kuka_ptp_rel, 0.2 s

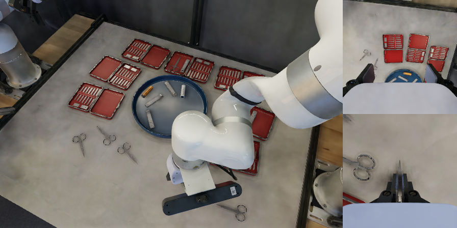R joints 28 12 -9 39 0 26 250, -129 -151 13, 0 0 -100, -64 76 0, 5. L joints 0 -37 -1 51 4 91 -2, 19 273 337, 8 9 -99, 99 7 8, 89. Camera -358 -215 703, 50 23 -83, 40 -91 -1

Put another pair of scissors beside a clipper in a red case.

R: PTP_REL {A1 0.01, A2 -0.16, A3 -0.05, A4 0.10, A5 -0.07, A6 0.13, A7 0.01}
R: GRIP(0.0)
